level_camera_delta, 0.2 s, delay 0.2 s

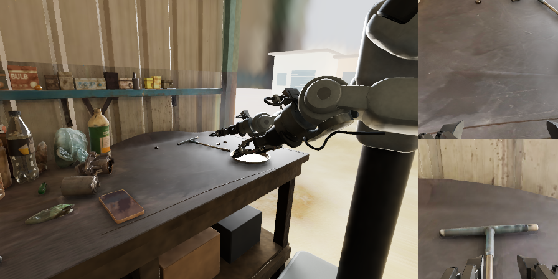R 22 284 1169, -74 34 58, 62 0 79, 37. L 112 211 623, -42 59 69, 86 2 51, 89. Camera 355, 0 26 97, 100 -1 0

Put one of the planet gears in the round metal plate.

R504509499499500498501
